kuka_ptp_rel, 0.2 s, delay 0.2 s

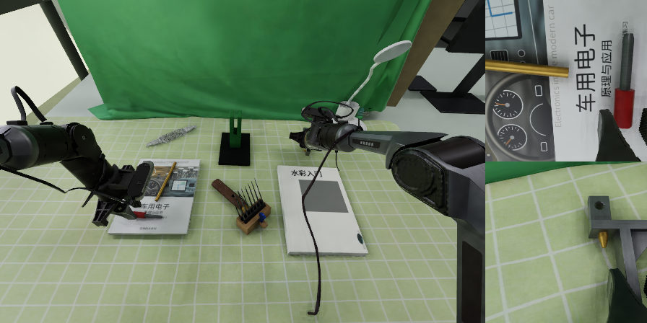R joints 19 131 -91 -59 28 81, 559 -203 27, 68 -20 -71, -27 -96 1, 21. L joints 4 92 -52 -9 54 102, 272 286 48, 0 -17 -99, -100 4 -1, 26. Camera 13 38 515, 67 -2 -74, 1 -100 4

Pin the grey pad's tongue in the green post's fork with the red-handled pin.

R: PTP_REL {A1 -0.18, A2 0.59, A3 -0.50, A4 -0.11, A5 -0.19, A6 0.04}
R: GRIP(21.0)
L: PTP_REL {A1 -0.13, A2 0.22, A3 0.57, A4 -0.10, A5 -0.87, A6 0.03}
L: GRIP(25.5)
